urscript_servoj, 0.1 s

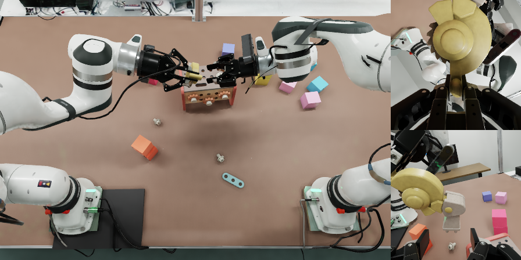R joints 3 4 34 -132 103 129 -123, 402 -21 309, -2 95 -30, 98 -4 -19, 64. L joints -5 -18 -33 -140 -101 118 -25, 324 32 414, -10 -96 -26, 80 -23 55, 18. Camera -87 27 1040, 35 0 -94, 0 -100 0
servoj([0.0548, 0.0658, 0.5939, -2.2958, 1.7925, 2.2553, -2.1439]) # right
rq_move(70) # right
servoj([-0.0853, -0.3175, -0.5778, -2.4381, -1.7590, 2.0578, -0.4414]) # left
rq_move(202) # left

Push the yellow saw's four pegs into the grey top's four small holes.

servoj([0.0652, 0.0921, 0.6006, -2.2760, 1.7913, 2.2755, -2.1309]) # right
rq_move(71) # right
rq_move(254) # left
